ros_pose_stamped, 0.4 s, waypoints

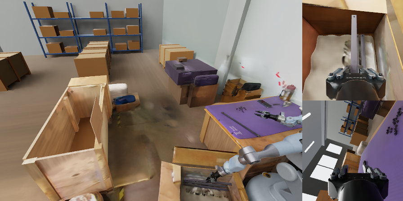R 569 -71 763, 75 66 -6, 17 -28 -95, 44. L 213 652 270, 14 50 -86, 94 -33 -4, 21. Camera -421 1371 1718, 83 -18 -53, -22 -98 0
right_pose: {position: {x: 0.5692, y: -0.0705, z: 0.7628}, orientation: {x: -0.703, y: 0.187, z: -0.379, w: 0.572}}
right_gripper: {position: 0.0437}
left_pose: {position: {x: 0.2131, y: 0.6515, z: 0.2695}, orientation: {x: -0.787, y: -0.555, z: -0.209, w: 0.169}}
left_gripper: {position: 0.0207}

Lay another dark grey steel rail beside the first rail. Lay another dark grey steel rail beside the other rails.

right_pose: {position: {x: 0.5692, y: -0.0705, z: 0.7631}, orientation: {x: -0.703, y: 0.187, z: -0.379, w: 0.572}}
right_gripper: {position: 0.0453}
left_pose: {position: {x: 0.1932, y: 0.6591, z: 0.1841}, orientation: {x: -0.787, y: -0.557, z: -0.216, w: 0.155}}
left_gripper: {position: 0.0000}
